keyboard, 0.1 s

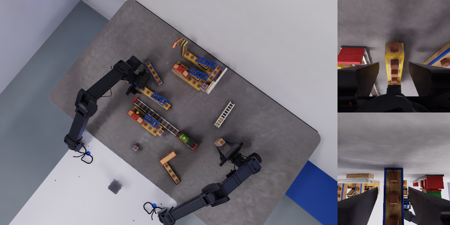R 272 1485 18, -60 50 62, -72 1 -69, 49. L -154 1482 329, 41 86 -30, 59 0 81, 48. Camera 1526, -1 99 13, 100 1 0

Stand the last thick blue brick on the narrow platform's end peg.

R> a2 f3 w1 x1 L> d1 f3 x1
